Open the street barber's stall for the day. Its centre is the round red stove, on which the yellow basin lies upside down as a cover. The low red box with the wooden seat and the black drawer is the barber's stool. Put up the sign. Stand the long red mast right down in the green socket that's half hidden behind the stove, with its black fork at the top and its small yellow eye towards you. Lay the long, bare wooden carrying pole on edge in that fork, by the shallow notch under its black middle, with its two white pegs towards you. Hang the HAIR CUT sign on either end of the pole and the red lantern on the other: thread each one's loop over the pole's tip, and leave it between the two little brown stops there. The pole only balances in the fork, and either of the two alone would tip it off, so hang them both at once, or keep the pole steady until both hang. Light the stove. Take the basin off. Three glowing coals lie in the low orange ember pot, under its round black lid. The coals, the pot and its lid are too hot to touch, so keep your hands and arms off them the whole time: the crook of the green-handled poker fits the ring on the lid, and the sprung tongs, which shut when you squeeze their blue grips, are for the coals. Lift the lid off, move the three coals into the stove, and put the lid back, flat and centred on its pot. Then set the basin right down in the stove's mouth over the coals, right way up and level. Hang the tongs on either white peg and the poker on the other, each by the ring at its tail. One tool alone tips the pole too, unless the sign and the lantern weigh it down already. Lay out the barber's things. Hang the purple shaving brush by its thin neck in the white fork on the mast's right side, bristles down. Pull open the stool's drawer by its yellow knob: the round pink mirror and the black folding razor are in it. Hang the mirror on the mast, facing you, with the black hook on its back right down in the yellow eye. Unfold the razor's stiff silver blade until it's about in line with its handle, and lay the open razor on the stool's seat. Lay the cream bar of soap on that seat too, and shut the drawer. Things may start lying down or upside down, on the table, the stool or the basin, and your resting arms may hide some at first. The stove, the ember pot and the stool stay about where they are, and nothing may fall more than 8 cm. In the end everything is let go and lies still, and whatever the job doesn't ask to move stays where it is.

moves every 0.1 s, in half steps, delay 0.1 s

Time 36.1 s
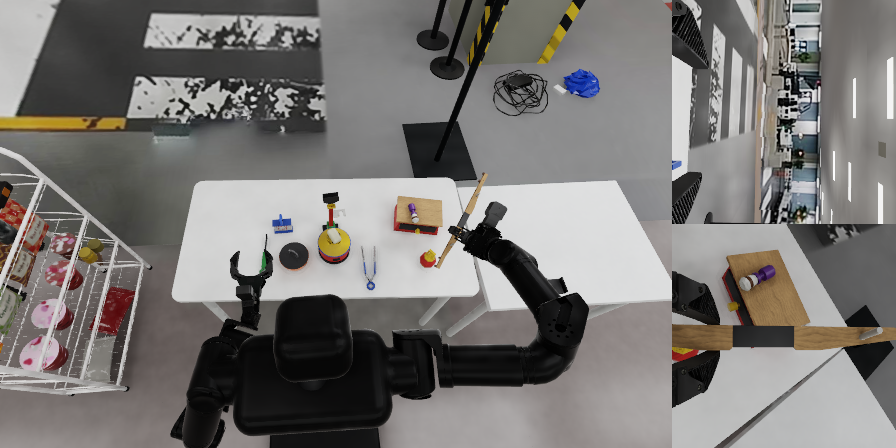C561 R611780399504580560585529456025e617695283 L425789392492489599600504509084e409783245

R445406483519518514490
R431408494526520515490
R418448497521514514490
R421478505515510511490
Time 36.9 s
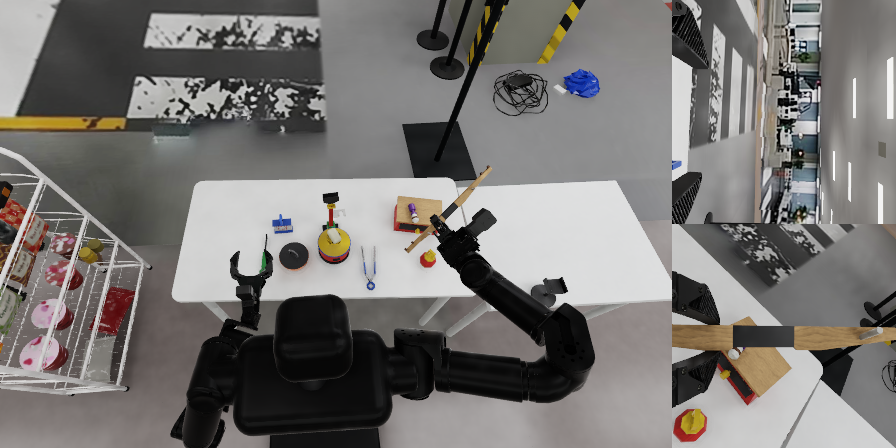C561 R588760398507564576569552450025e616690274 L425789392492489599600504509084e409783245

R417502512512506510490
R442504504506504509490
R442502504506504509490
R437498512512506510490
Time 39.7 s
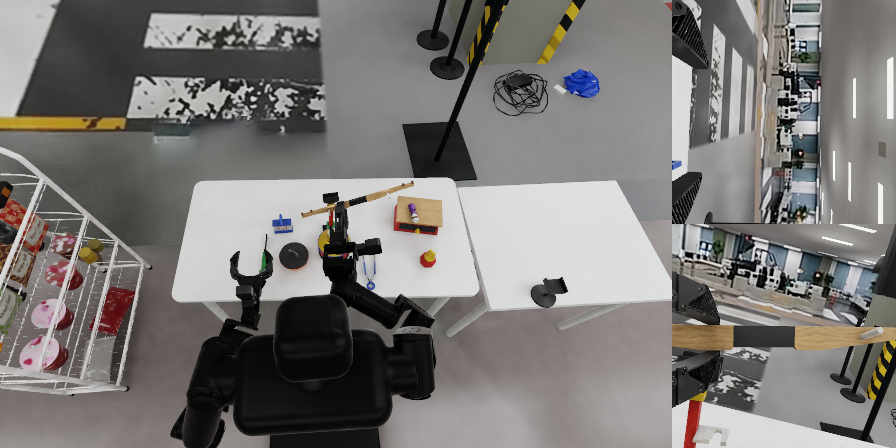C561 R507760416509520597522595478025e559782311 L425789392492489599600504509084e409783245

R439524538513502514490
R460520523506502507490
R465518526508502507490e466490522
R459516539513502512490e455486528
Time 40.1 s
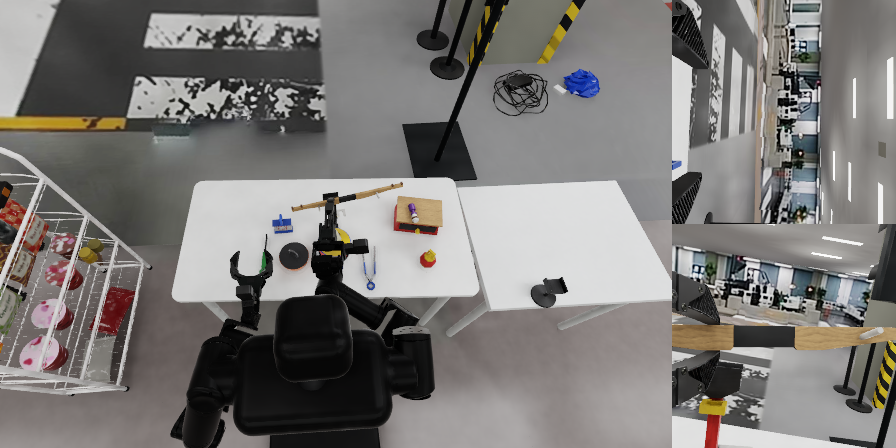C561 R498763422510514599514598485025e548783311 L425789392492489599600504509084e409783245

R448524544512502510490
R466516530508502507490
R474514524506502507490
R477510525508502507490e475482526
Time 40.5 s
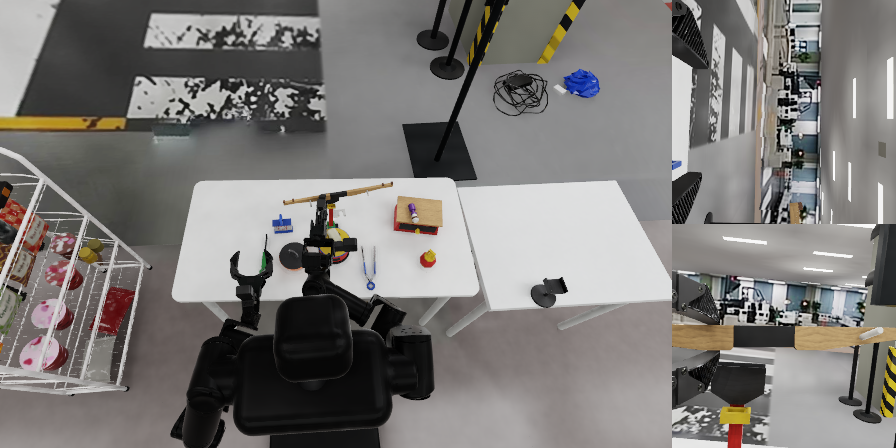C561 R490767429510507599507599492025e539781315 L425789392492489599600504509084e409783245

R476512523505502505490e478480529
R479502519507500503490
R481502514507500503490
R488504513505502503490
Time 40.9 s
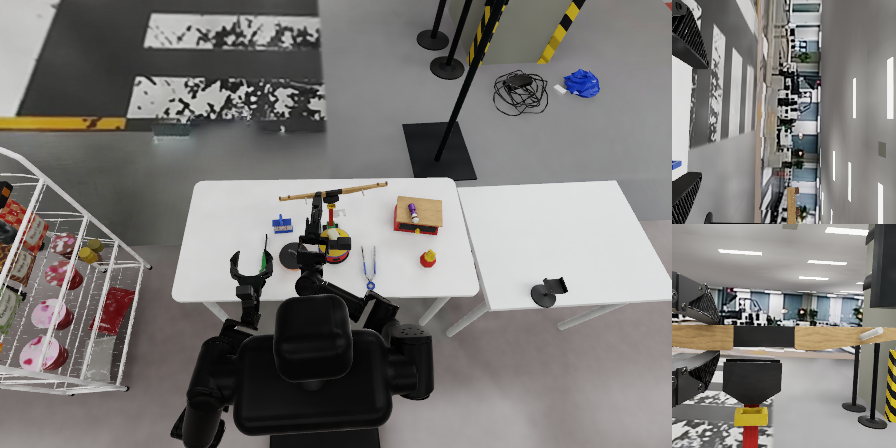C561 R486770433511503599503600496025e534779318 L425789392492489599600504509084e409783245

R488498511
R484494510504498501490
R486496509505498503490
R488498509
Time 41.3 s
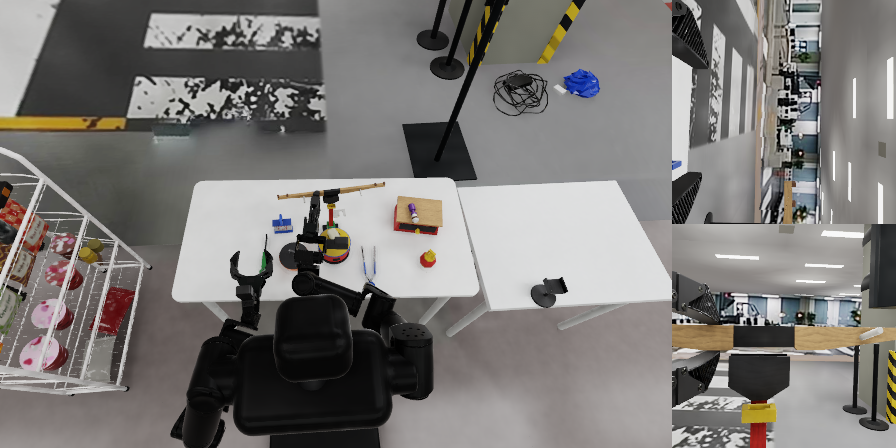C561 R484771435512502599501600498025e533775322 L425789392492489599600504509084e409783245

R489494506
R493492504
R496494501
hold
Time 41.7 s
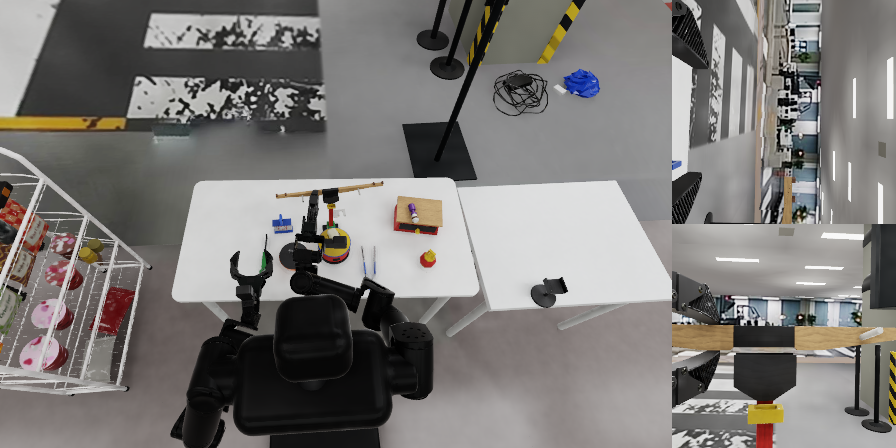C561 R483771436512501599500600499025e532773325 L425789392492489599600504509084e409783245

hold
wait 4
R502504498
R503510493502500502490
R505512493
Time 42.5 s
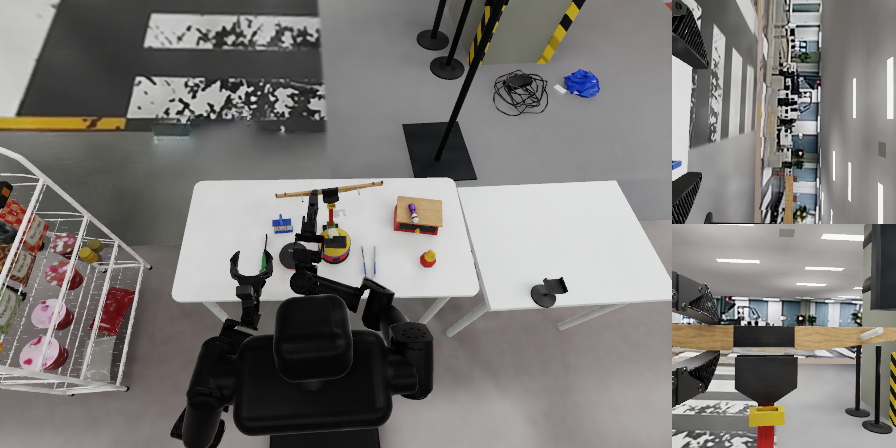C561 R483771436511500599500600500025e532773325 L425789392492489599600504509084e409783245

R503518497
R502514500
R502514500
R502516500
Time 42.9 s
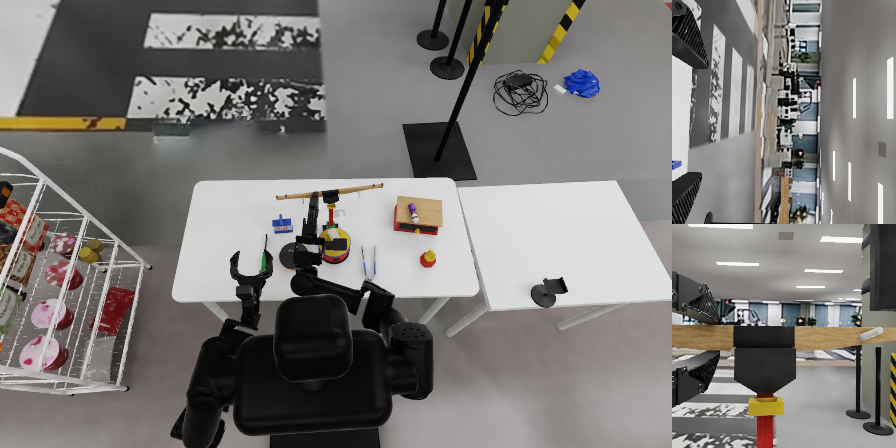C561 R483773435511499599500600501025e532774324 L425789392492489599600504509084e409783245

R502520500
R502522500
R502528500e499496504
R500500500500500500490
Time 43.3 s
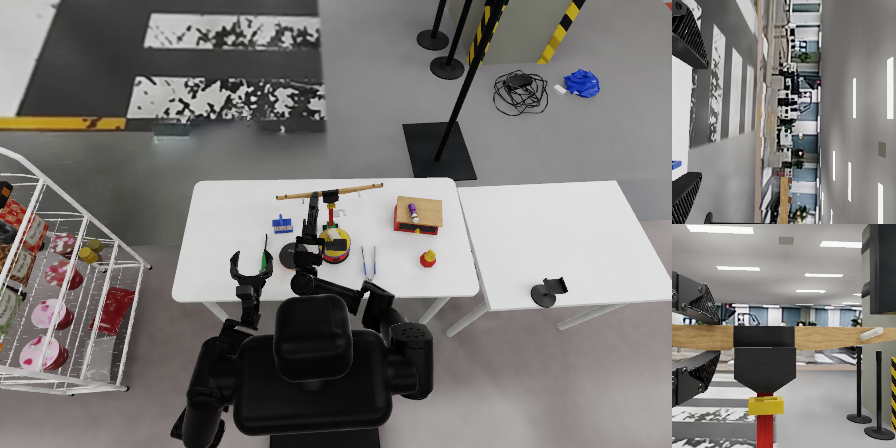C561 R483773435511497599499600503025e532774324 L425789392492489599600504509084e409783245

R500500500
hold
R502504500
hold
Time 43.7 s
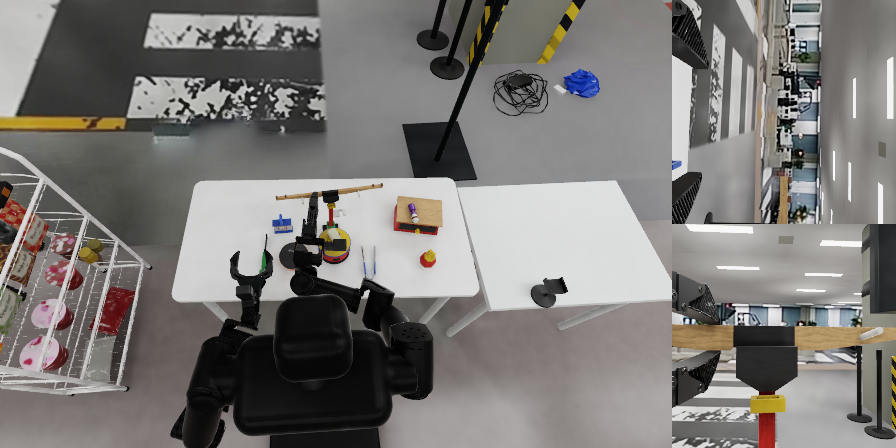C561 R483773435511497599499600503025e533773325 L425789392492489599600504509084e409783245

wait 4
R502504500
R502508500498500498490
R504512499496500499490
R504510501
R502508502
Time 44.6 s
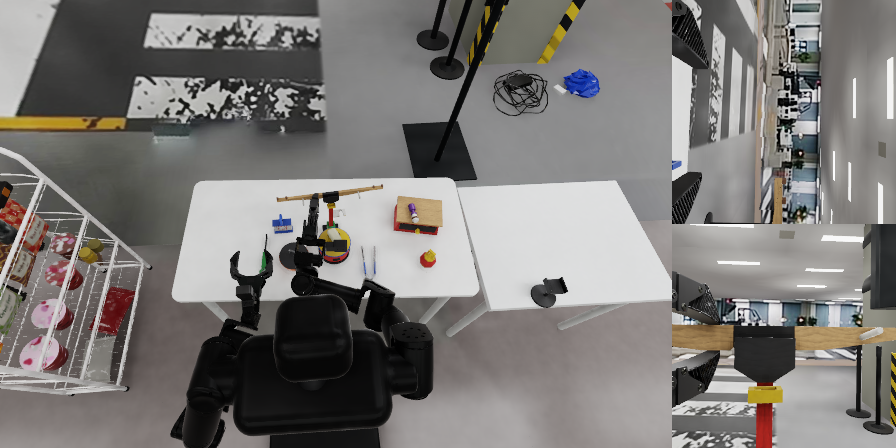C561 R483775435511499599500600501025e533774325 L425789392492489599600504509084e409783245

R500512502
R500516500e492508490
R500514500
R500516500
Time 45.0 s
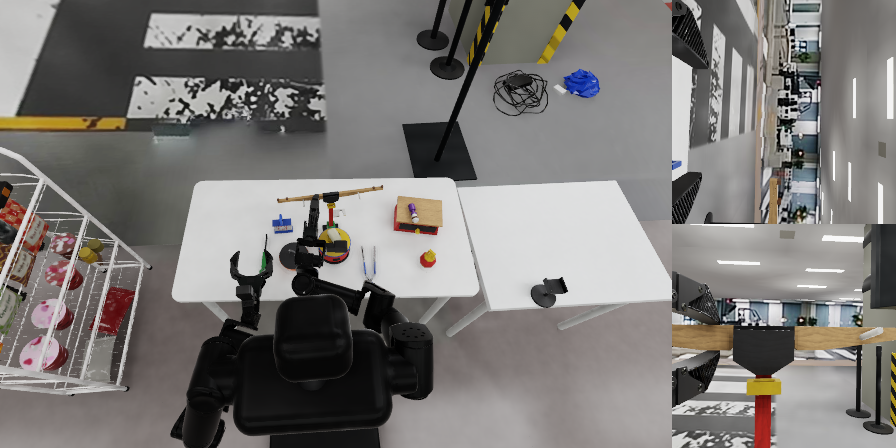C561 R484778435511499599500600501025e533775323 L425789392492489599600504509084e409783245

R500516502
R500508500
R500506500
R500506500
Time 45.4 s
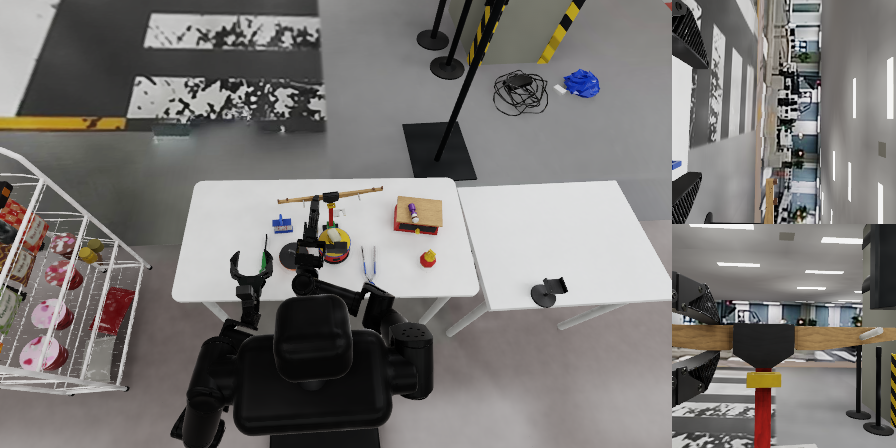C561 R484779435511498599500600502025e533775323 L425789392492489599600504509084e409783245

R500506500
R500506500
R500506500
R500506500
R502506500
R502506500
R502506500
R502504500498502500540 L500500500500500500460
R502504500498502500540 L500500500500500500460
R498502500498500498540 L500500500500500500460
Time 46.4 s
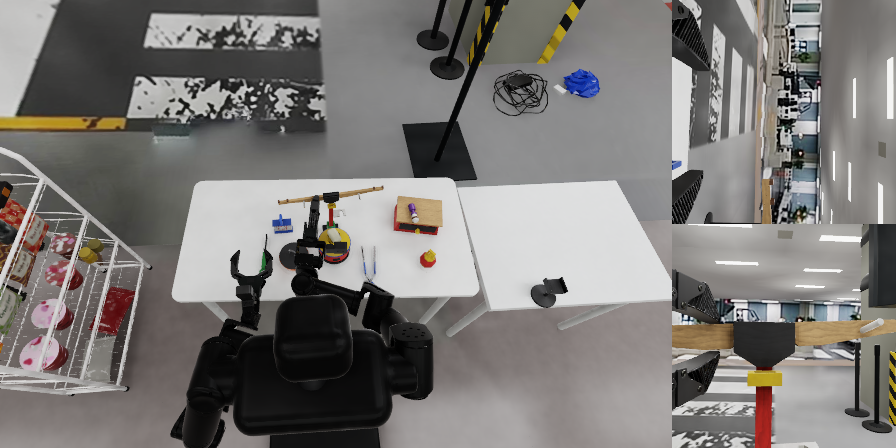C561 R484780435512500599500600500035e532775323 L425789392492489599600504509077e409783245

R496490501502498500540 L500500500500500500465
R498492500502500500527 L500500500500500500481
R502494502502500500517 L500500500500500500491
R500498500500500500508
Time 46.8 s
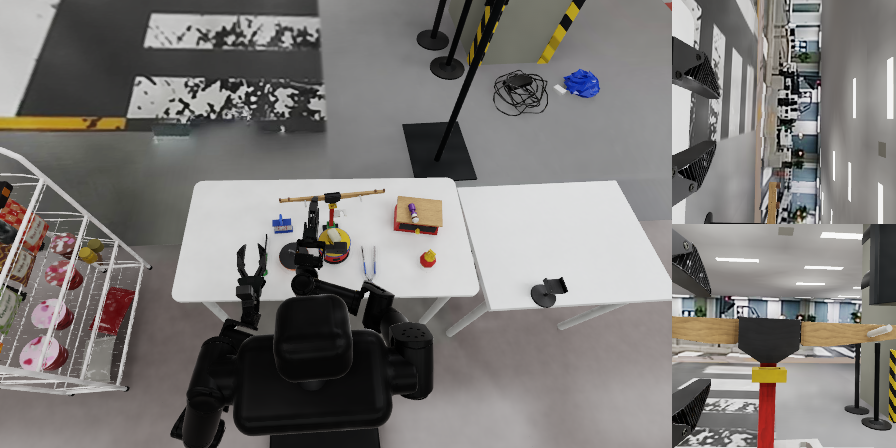C561 R484780435512500599500600500078e533774324 L425789392492489599600504509038e409783245

hold
hold
hold
hold
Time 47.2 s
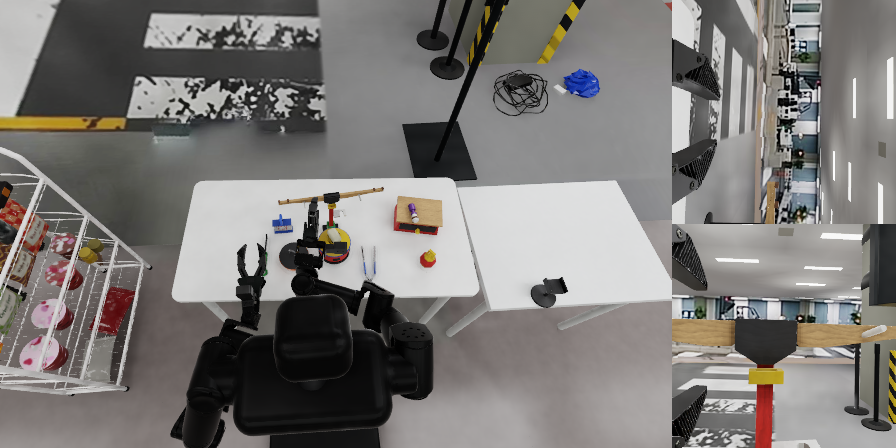C561 R484780435512500599500600500084e533774324 L425789392492489599600504509036e409783246

R507500476 L512520518491500498500
R516500452 L524542538483500498500
R518504439e530528467 L532546546481500496500
R507506458e515528466 L523528532489500496500e490508537
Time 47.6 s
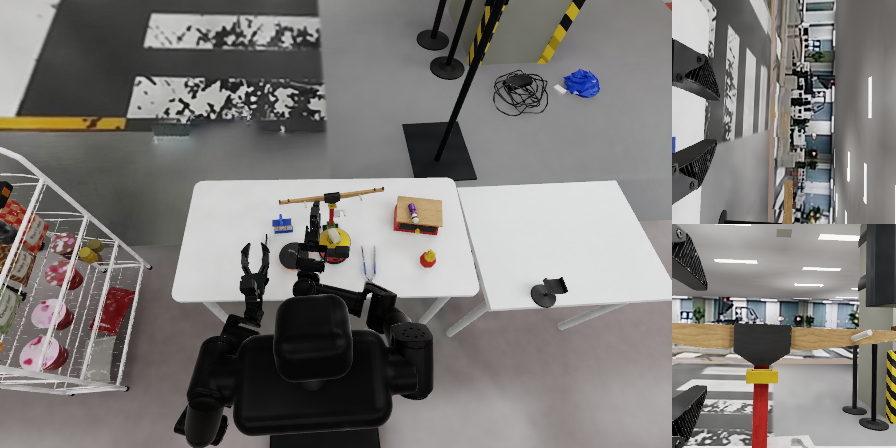C561 R486779429512499599500600501084e537776323 L428795396492497600600504508036e410784249

R528518469498494492500 L523528532489500496500e485508542
R553512470501490484500 L529540541484500499500
R564512464500488482500 L534546546481500498500
R533506472500492490500e559520461 L523528532489500496500
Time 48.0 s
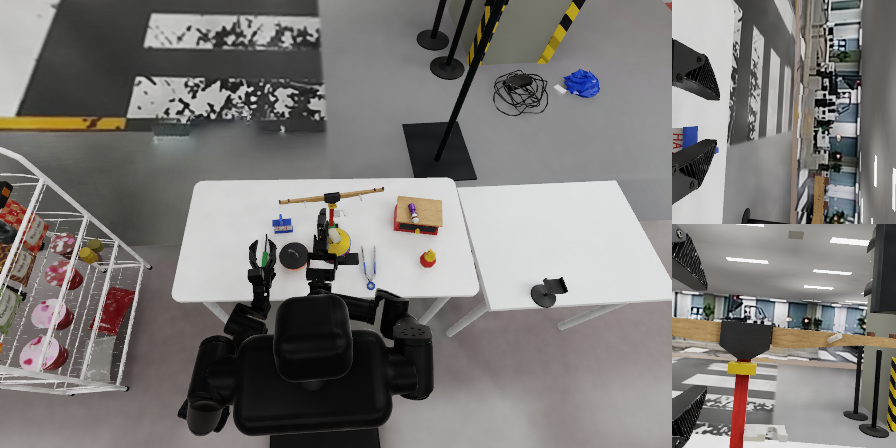C561 R495781422506499600509600501084e550779318 L434804404491510599600503508036e410787258

R537506480501492487500e559520450 L521530532487500497500e495506544
R557518480498490482500 L527542539483498498500e496506558
R577516479499488478500 L533542548481500498500
R541506483501490485500e567494469 L525528531487502499500
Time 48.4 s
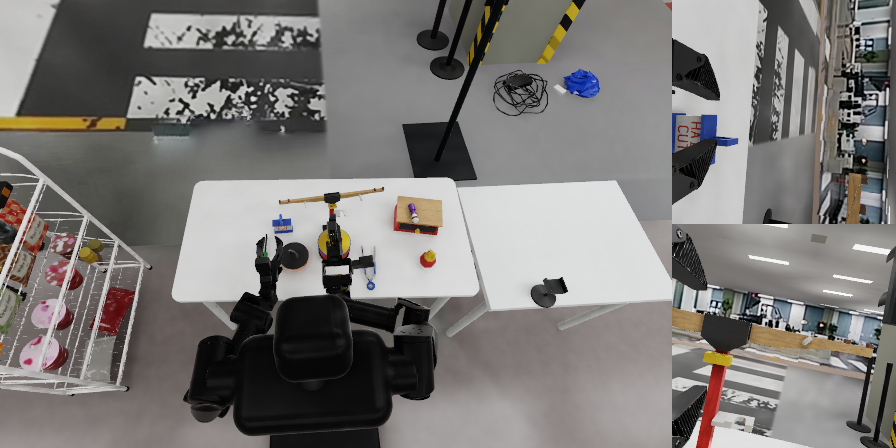C561 R503782418500498600519598502084e564780312 L437811410491520598600501509036e411788267

R539508481499490486500e562492464 L521528532487500499500
R553510478501488484500 L527544539483498498500e507500562
R573510478502490479500 L535546548481500496500e508498574
R543506482499492486500 L522526534489502498500
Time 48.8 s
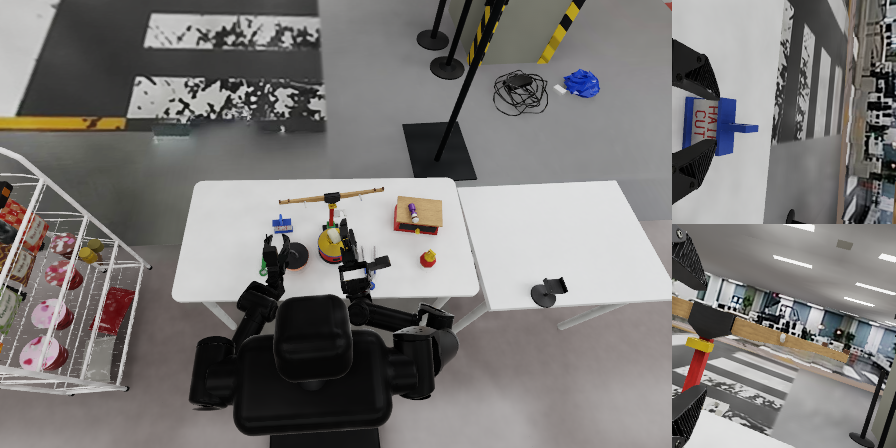C561 R513783415492497600530595505084e580776306 L443820417491531595600500509036e414789276

R541506483499490486500 L505506515
R553508478502486481500 L503502503
R571514477501486477500 Le479494515
R566512474501486477500 Le473492516
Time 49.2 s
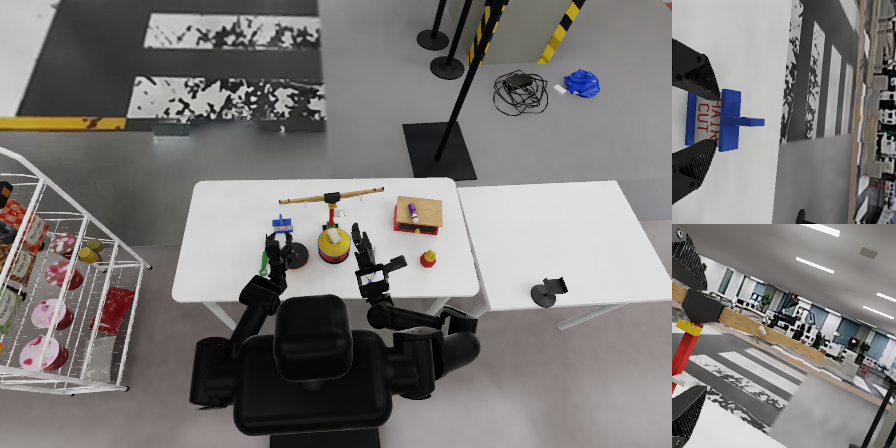C561 R523784411484498599541591508084e595767302 L444822420492534594600499509036e414789281

R568510473501486477500
R566510475499486478500
R568510475499486478500
R568508475501486477500
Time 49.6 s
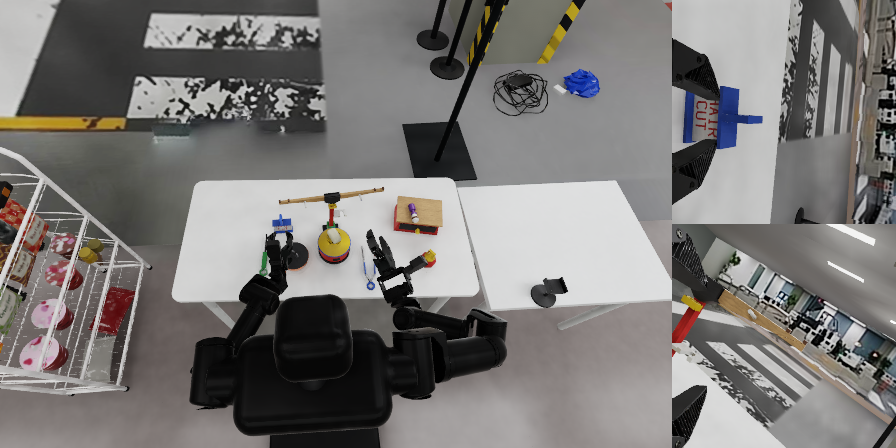C561 R537786406473501596554583514084e608752296 L445821421492534594600500509036e412788283

R568510475501486475500 Le478492511
R569510477501486475500 Le478492513
R569510477501486477500
R571514477501486477500
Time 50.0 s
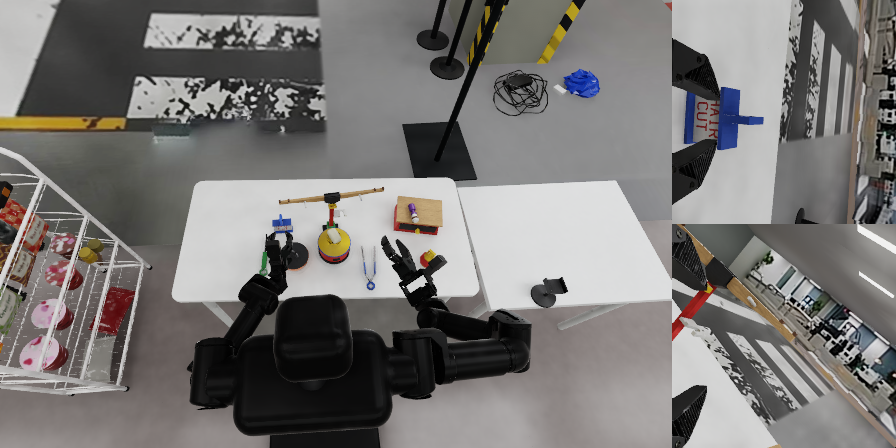C561 R550787401464505593565573521084e616736291 L445822421492534594600500509036e410787284

R570516475499486476500
R572516474499488476500
R573514476501488477500
R573518476501486475500 Le486494509
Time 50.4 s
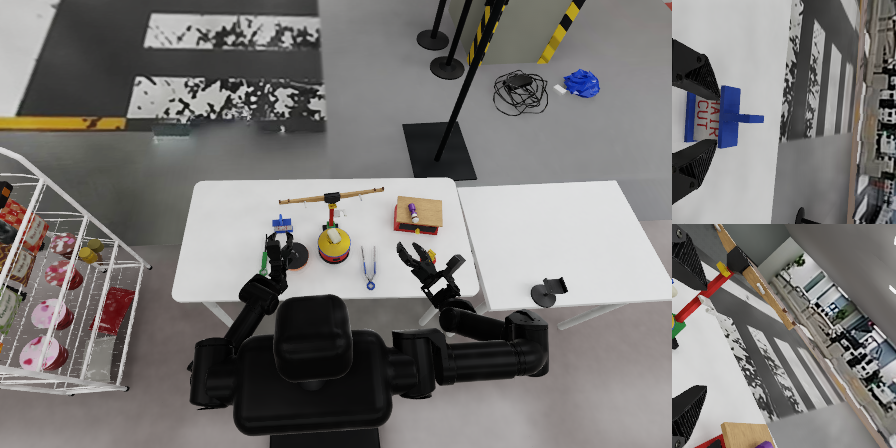C561 R565789396455510589574561530084e619723287 L445822420492534594600499509036e409787284

R575520476498486474500 Le484494510
R571518477499488476500
R567528479501486475500
R566538482500484473500
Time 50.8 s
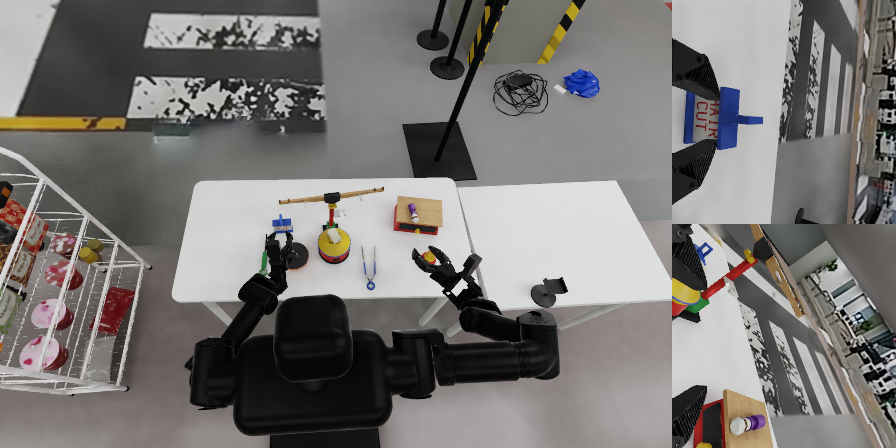C561 R577792392449517585579549537084e620717285 L445822421492534594600500509036e408786285

R558536485499488478500
R549544491499488478500
R546556494501486475500
R542554497501488477500
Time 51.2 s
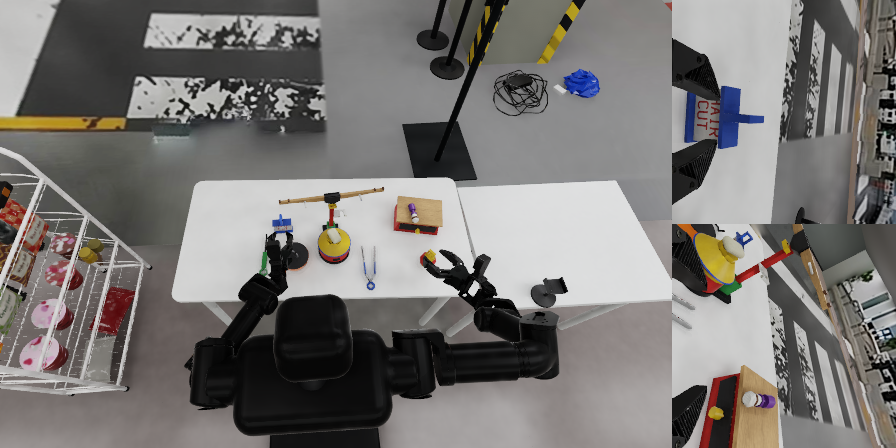C561 R587800390444526579582535546084e620718285 L445822420492534594600499509036e408786285

R539558500500488480500
R533564503499486478500
R534566505501486477500 Le491496506
R536562507503488477500 Le489496506
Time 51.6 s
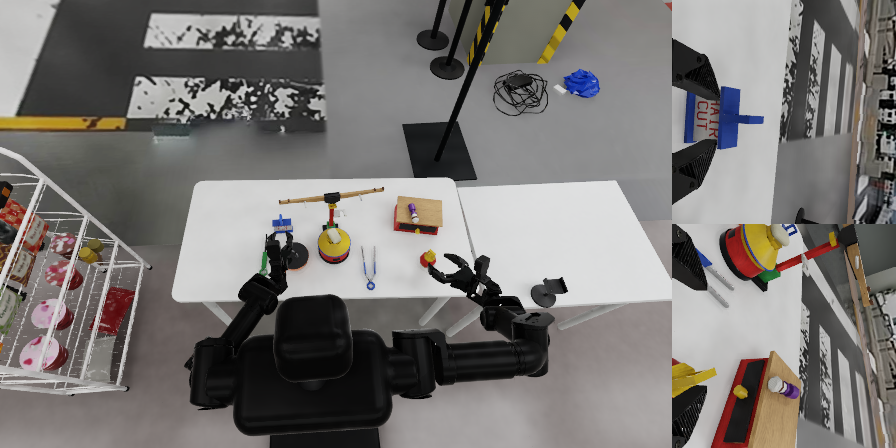C561 R595814389441536572581521556084e618728288 L445822420492534594600499509036e407786286

R536566507501488477500
R534558507502488479500
R526536507501494487500
R522528506502496489500e488536503
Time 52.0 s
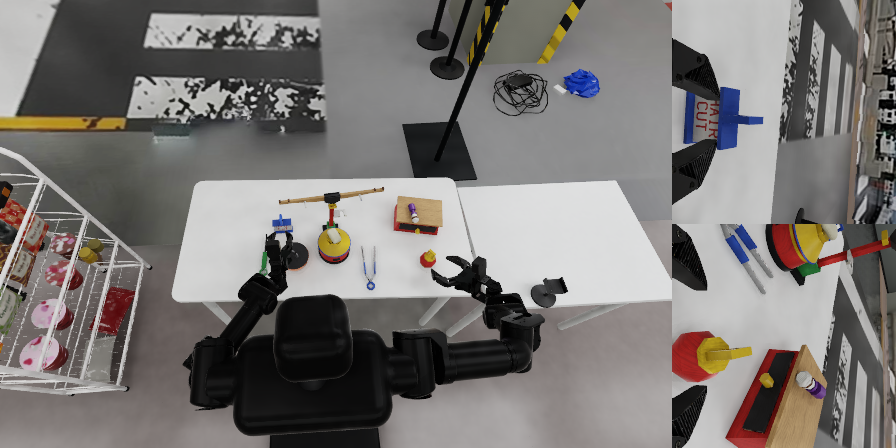C561 R600825389441542568578511561084e616737291 L445822421492534594600500509036e406786286

R517530504502492489500e486538503
R519532502500496490500
R519526502500498490500
R513518505501496494500
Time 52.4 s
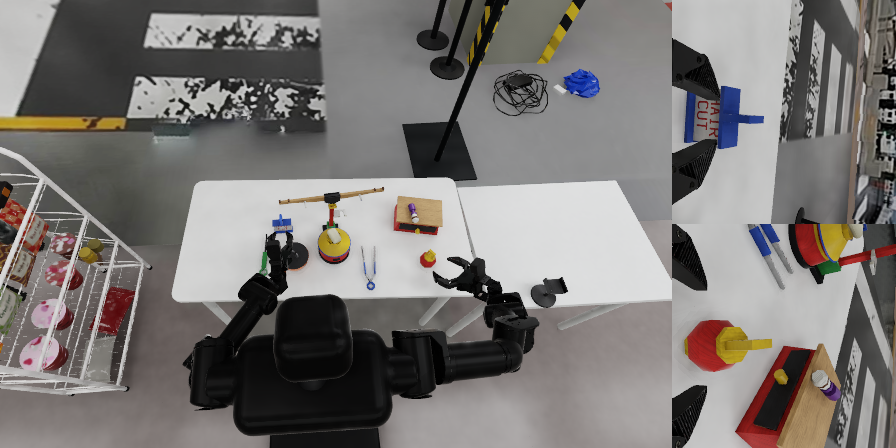C561 R603831390441547566576505565084e613744292 L445822420492534594600499509036e406786286

R509514502501496496500
R509512504501498496500
R509512502501498494500
R507512503501498496500
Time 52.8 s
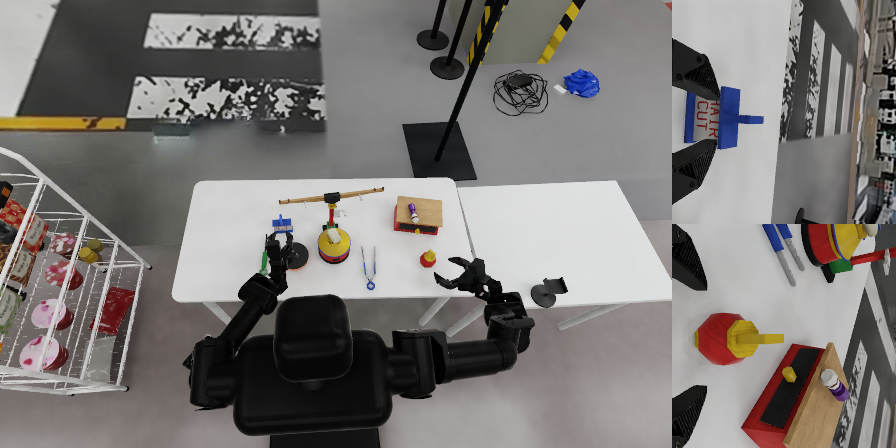C561 R604834390441548565574502567084e612747294 L445822421492534594600499509036e406786286

R507512503501498496500
R504508501
hold
hold
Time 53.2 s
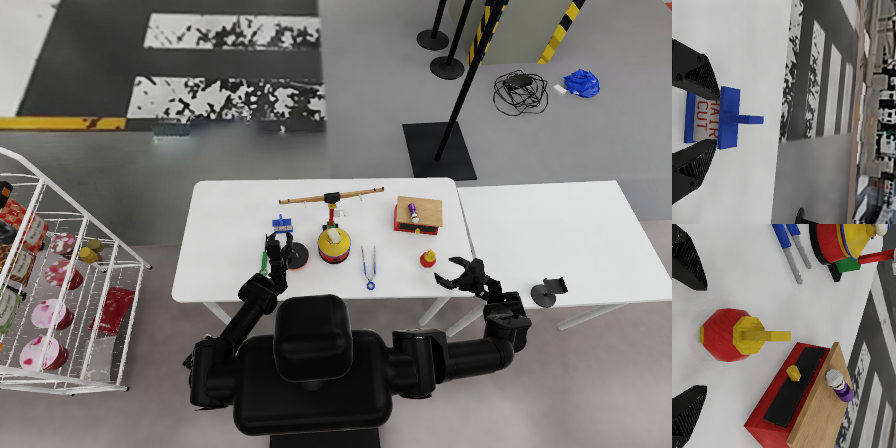C561 R605836391442549564574500567084e610750295 L445822421492534594600499509036e406786287

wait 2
R483514514 L497510523
R471524527 L495516542
R466524532 L498516547
R479518527500500500500 L498512539
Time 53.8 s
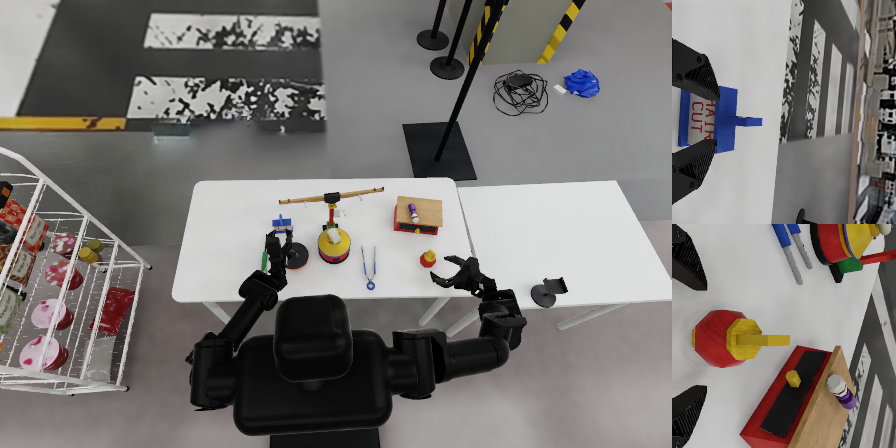C561 R601839394441549564573500568084e608752297 L444824426492534594600500509036e408785290

R488512519 L499508525498500500500
R488512513 L500506520
R490510512 L502506520
R490510510 L502506518e499492523
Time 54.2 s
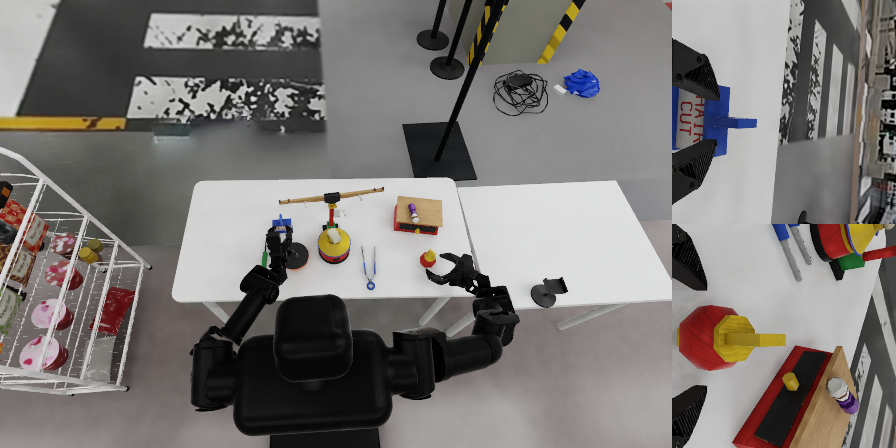C561 R598841397441549564573499568084e605755300 L443826431492535593600500509036e410785295

R492508510 L501504516e496492521
R492510510 L501504514
R492510510 L501504512
R492508510 L503504514
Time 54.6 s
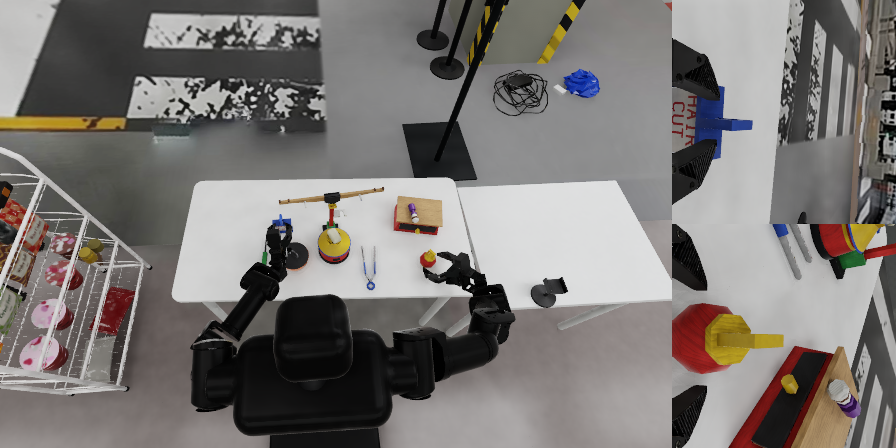C561 R596843400441549564573499568084e603757301 L443827434491535593600500509036e410784298

R495506505 L504502509
L505500505
L506500501
L506498501
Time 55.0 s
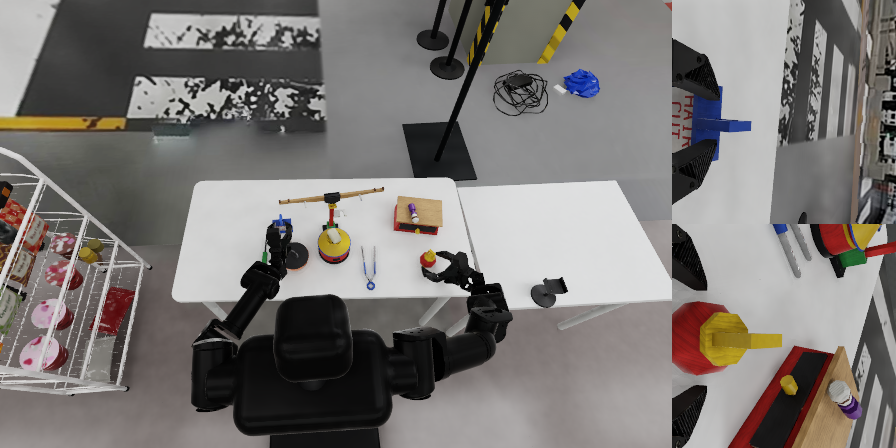C561 R595844401441549564573499568084e602758302 L442827435491535593600500509036e411783299

L506500501
L506500501
Le495496505
Le493496506
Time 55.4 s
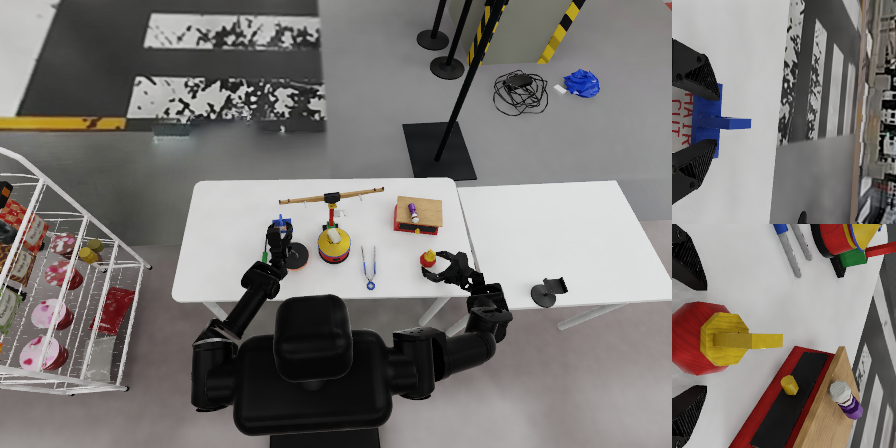C561 R595844401441549564573499568084e602758302 L443827435492535593600500509036e411783299

hold
hold
hold
R500500500498498500460 L498500498500500500464
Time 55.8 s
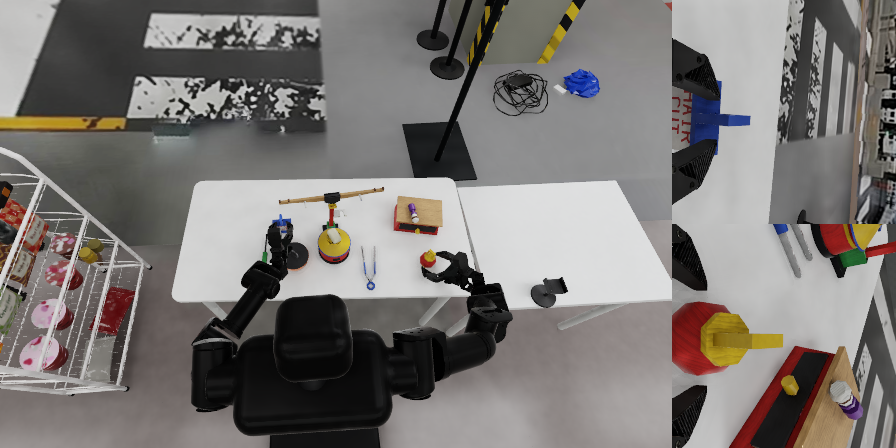C561 R595844401441549564573500568084e602758303 L444827435492535593600500509036e411783300

R500500500498498500460 L498500498500500500464
R502498502500500500460 L500500500500500500472
R500500500500500500460 L502500500500500500490
R500500500500500500460 L502498500500500500491
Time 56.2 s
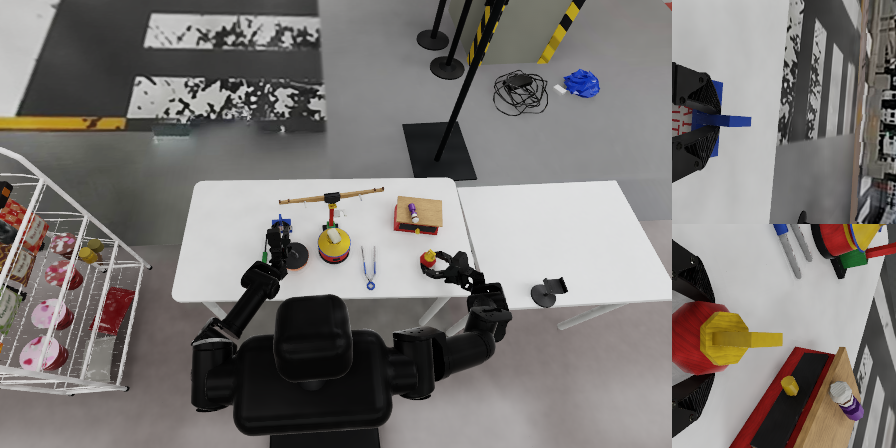C561 R595844401441550563573500568062e602758303 L443827435492535593600500509010e410783300

R500500498500500500460 L502498500500500500491
R500500498500500500460
R488460513500504500490 L500460492
R477418527500510500490 L500420482
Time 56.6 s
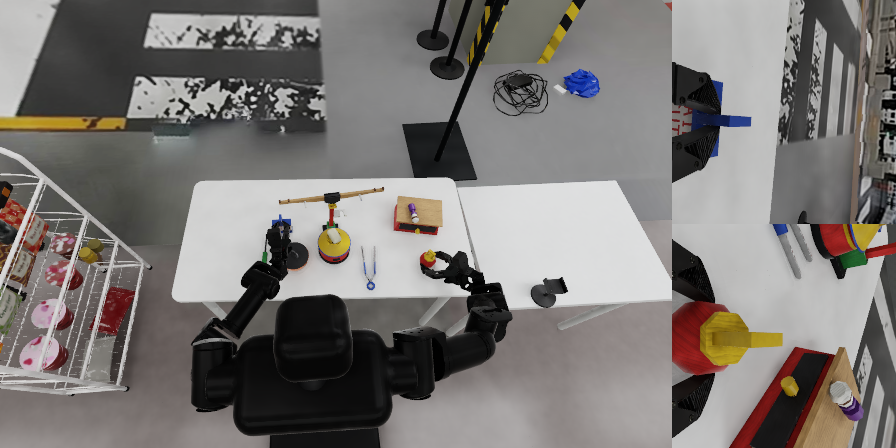C561 R595843401442550564574500568062e603756302 L443827435492536593600500509010e409783299

R449404550502514502490 L502400463504498501491
R422422564501518504490 L507408445
R412426574501520506490 L510422430502498500491
R419420579503522503490 L506418431502496500491
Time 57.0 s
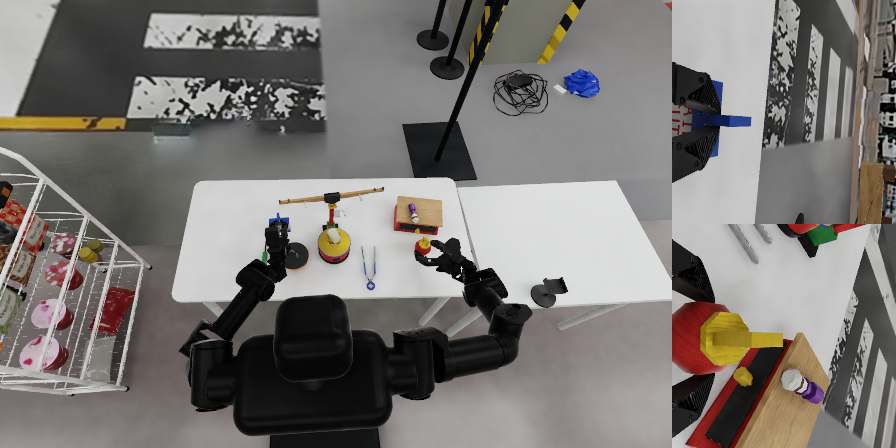C561 R587829411451551571582501557062e612743298 L443810426490535593599501511010e402782295

R421420578505522503490 L505412440
R421418578505520503490 L505408446502496500491
R423420580503522503490 L498400482
R421418580503522503490 L499398513502496502491
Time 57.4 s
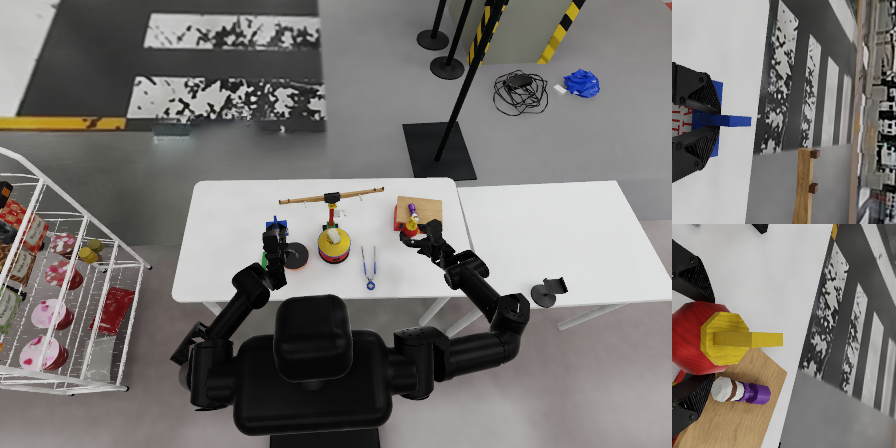C561 R573817426464551578591501541062e612740302 L444795415487536592599502513010e398781292

R421418580505522503490 L492398549505494503491
R421416580505522503490 L496404568506496501491
R440434562502516502490 L494444546
R458450544504510501490e472520531 L492476518
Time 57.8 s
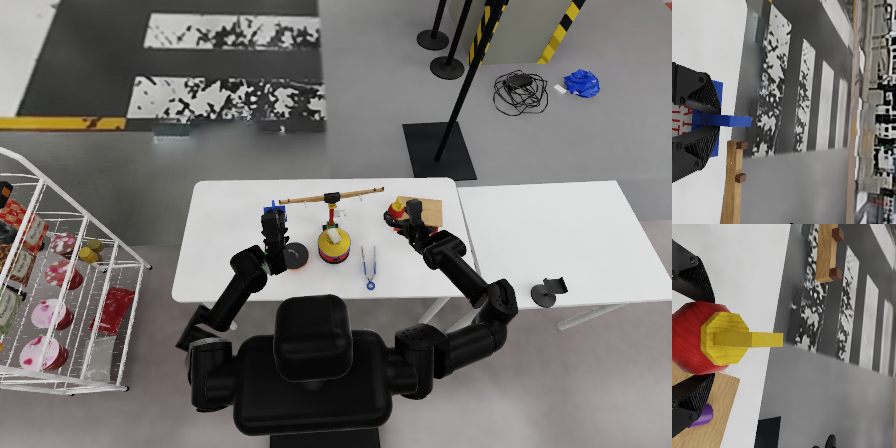C561 R559804440477550583597502526062e607743311 L444777423484534593599503516010e401779302

R480468529502508502490e479518519
R484476522500506502490 Le510506498
R490480519 Le510506498
R489478517502504502490
